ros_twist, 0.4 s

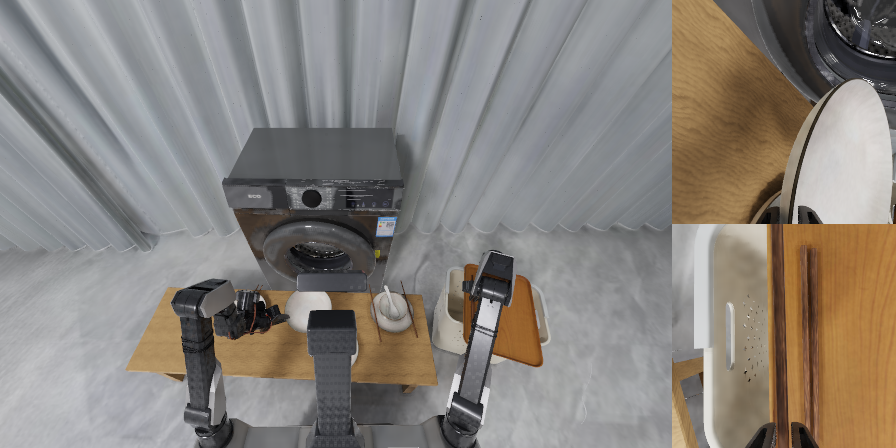R 349 -524 437, 1 -1 -100, -31 -95 1, 4. L 282 184 449, 33 -64 -69, 30 -63 72, 5. Camera -90 -29 1393, 66 2 -75, 0 -100 -3

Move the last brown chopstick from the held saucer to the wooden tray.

right_twist: {linear: {x: 0.015, y: -0.064, z: -0.052}, angular: {x: 0.01, y: 0.01, z: -0.02}}
right_gripper: {position: 0.000}
left_twist: {linear: {x: -0.007, y: 0.088, z: 0.002}, angular: {x: -0.01, y: 0.00, z: 0.08}}
left_gripper: {position: 0.000}
